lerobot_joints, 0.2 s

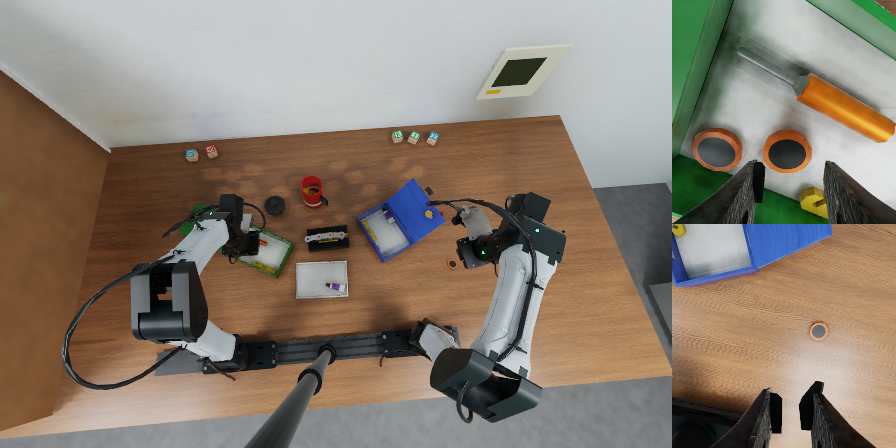R joints -34 74 71 -78 -9 -45, 209 -355 213, 20 4 -98, 21 -98 0, 24. L joints -3 104 60 -44 0 -3, 304 235 32, 0 0 -100, 1 -100 0, 40. Camera 55 -27 896, 34 -2 -94, -8 -100 -1
{"right_j1.pos": -33.6, "right_j2.pos": 74.4, "right_j3.pos": 70.9, "right_j4.pos": -77.9, "right_j5.pos": -8.6, "right_j6.pos": -45.4, "right_grip.pos": 23, "left_j1.pos": -2.7, "left_j2.pos": 103.9, "left_j3.pos": 59.5, "left_j4.pos": -44.3, "left_j5.pos": -0.4, "left_j6.pos": -2.9, "left_grip.pos": 38}

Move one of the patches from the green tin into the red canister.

{"right_j1.pos": -33.6, "right_j2.pos": 74.4, "right_j3.pos": 70.9, "right_j4.pos": -77.9, "right_j5.pos": -8.6, "right_j6.pos": -45.4, "right_grip.pos": 23, "left_j1.pos": -2.3, "left_j2.pos": 105.0, "left_j3.pos": 58.8, "left_j4.pos": -42.9, "left_j5.pos": -0.3, "left_j6.pos": -2.5, "left_grip.pos": 39}
